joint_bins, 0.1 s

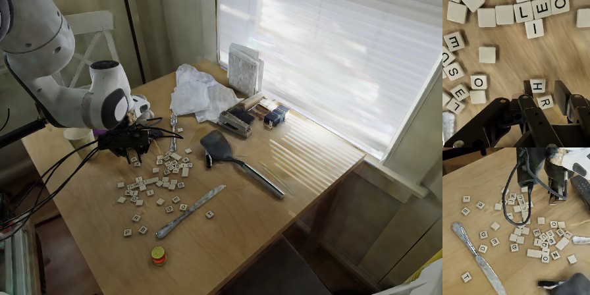R joints 24 32 13 -127 -20 158 -17, 409 344 35, 0 0 -100, -95 31 0, 31. Camera 352 -373 732, 33 63 -70, 88 -48 -1

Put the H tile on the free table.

128 129 128 128 128 129 128 93
